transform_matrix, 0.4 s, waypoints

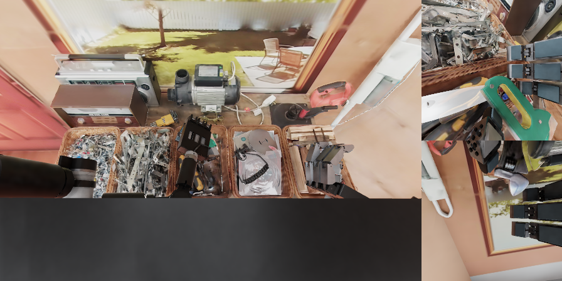R 298 -398 280, 89 -41 22, -7 -58 -81, 48, tips -111 -56 137, -128 -134 130, -86 -133 134, -63 -152 127. L 389 64 96, -11 41 -91, 89 44 8, 34, tips -113 62 134, -118 124 129, -80 125 128, -54 140 121. Base. Head 0 63. Camera 42 0 864, 45 -1 -89, 0 -100 1
right matrix: -0.459 -0.070 0.886 0.298 -0.703 -0.581 -0.410 -0.398 0.543 -0.811 0.217 0.280; gripper: 0.048; thumb: -0.111 -0.056 0.137; index: -0.128 -0.134 0.130; middle: -0.086 -0.133 0.134; ring: -0.063 -0.152 0.127
left matrix: -0.431 0.895 -0.115 0.389 0.801 0.438 0.408 0.064 0.415 0.084 -0.906 0.096; gripper: 0.034; thumb: -0.113 0.062 0.134; index: -0.118 0.124 0.129; middle: -0.080 0.125 0.128; ring: -0.054 0.140 0.121
base: 0.000 0.000 0.000
head: 0.000 1.101

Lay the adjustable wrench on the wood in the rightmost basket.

right matrix: -0.403 -0.147 0.903 0.318 -0.706 -0.579 -0.409 -0.398 0.583 -0.802 0.130 0.276; gripper: 0.047
left matrix: -0.431 0.895 -0.115 0.389 0.802 0.438 0.407 0.063 0.414 0.083 -0.906 0.092; gripper: 0.032
